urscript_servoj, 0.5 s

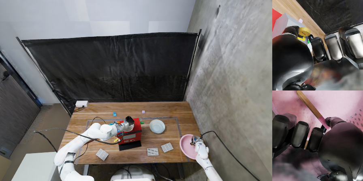R joints -98 -68 27 -106 -14 -30 20, 433 -587 66, 14 17 -97, -68 73 3, 0, tips 11 -154 233, 7 -162 236, 13 -140 144, 30 -147 140, 45 -146 122. L joints 3 51 34 -136 57 -54 -43, 500 20 390, 84 6 -54, 12 -99 8, 27, tips -39 141 238, -40 177 238, -17 145 148, 0 151 137, 18 158 128. Camera -85 -9 1340, 71 -4 -71, -5 -100 1
servoj([-1.7098, -1.1922, 0.4730, -1.8498, -0.2379, -0.5237, 0.3420]) # right
rq_move(255) # right
set_thumb([0.011, -0.154, 0.233]) # right
set_index([0.007, -0.162, 0.236]) # right
set_middle([0.013, -0.140, 0.144]) # right
set_ring([0.030, -0.147, 0.140]) # right
set_little([0.045, -0.146, 0.122]) # right
servoj([0.0512, 0.8826, 0.5897, -2.3697, 0.9969, -0.9430, -0.7519]) # left
rq_move(183) # left
set_thumb([-0.039, 0.141, 0.238]) # left
set_index([-0.040, 0.177, 0.238]) # left
set_middle([-0.017, 0.145, 0.148]) # left
set_ring([0.000, 0.151, 0.137]) # left
set_little([0.018, 0.158, 0.128]) # left

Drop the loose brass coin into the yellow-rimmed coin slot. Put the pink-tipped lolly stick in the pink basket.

servoj([-1.6379, -1.1645, 0.3939, -1.8113, -0.2683, -0.5017, 0.3329]) # right
servoj([0.0739, 0.8869, 0.5842, -2.3782, 1.0175, -0.9417, -0.7361]) # left
rq_move(255) # left
set_thumb([-0.039, 0.140, 0.238]) # left
